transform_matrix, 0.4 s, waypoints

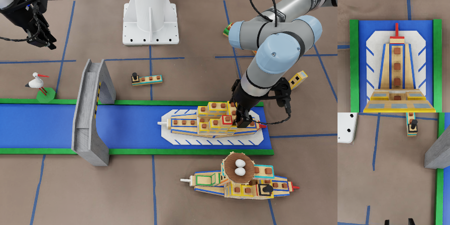R 283 -344 196, -2 26 -96, 100 8 0, 29. L 558 263 139, 0 0 -100, 100 -8 0, 77. Camera 845 -9 791, -42 7 -91, 8 100 5
right matrix: -0.083 0.996 -0.018 0.283 0.961 0.085 0.263 -0.344 0.263 0.005 -0.965 0.196; gripper: 0.029
left matrix: 0.077 0.997 -0.001 0.558 0.997 -0.077 0.003 0.263 0.003 -0.001 -1.000 0.139; gripper: 0.077

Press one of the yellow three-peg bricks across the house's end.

right matrix: -0.082 0.996 -0.018 0.283 0.961 0.084 0.262 -0.343 0.262 0.004 -0.965 0.197; gripper: 0.030
left matrix: 0.075 0.997 -0.003 0.557 0.997 -0.075 0.004 0.265 0.003 -0.003 -1.000 0.130; gripper: 0.038
